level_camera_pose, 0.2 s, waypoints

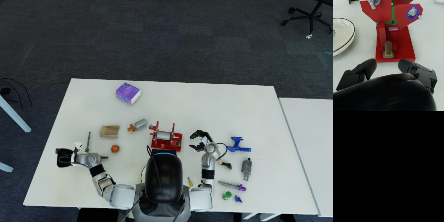R 161 983 472, -85 52 11, 15 4 99, 38, tips -15 60 130, -16 107 127, -50 43 60. L -456 988 410, -16 82 55, -96 -25 10, 44, tips 10 55 126, 11 109 133, 45 40 55. Camera 1053, 2 83 56, 100 -3 0
R540746368415552511515504599038t500500500i500500500m500500500 L386747353484582555404475510044t500500500i500500500m500500500

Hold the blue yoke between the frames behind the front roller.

R556744367430570512525508597046t500499500 L385750347491591540400490500042t500499500i500501500
